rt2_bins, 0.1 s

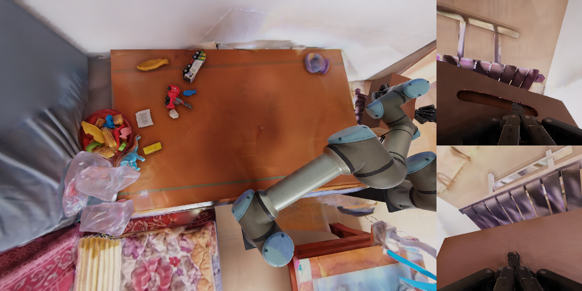R 417 -638 -13, 54 45 -71, -65 76 -1, 0. L 522 -453 2, 16 -48 -86, 97 -6 22, 0. Camera 323 596 849, 11 -12 -99, -19 -98 10

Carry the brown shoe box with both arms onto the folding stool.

0 128 128 127 128 128 128 255 128 128 127 128 128 128 254
